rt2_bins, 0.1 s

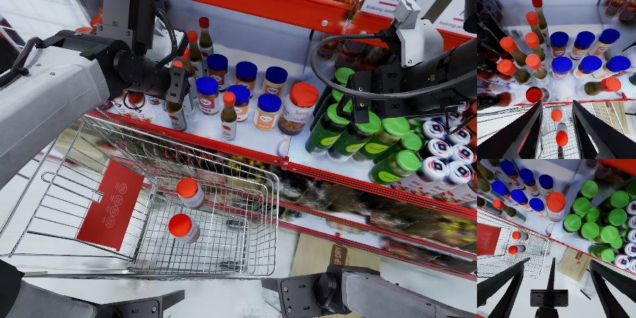R 277 -269 311, 45 2 -89, 2 -100 -1, 98. L 457 62 202, 59 -28 -76, -42 -91 1, 44. Camera 61 -9 583, 45 -11 -88, -12 -99 6

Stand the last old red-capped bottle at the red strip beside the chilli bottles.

0 128 128 128 128 128 128 0 122 119 128 128 128 126 140
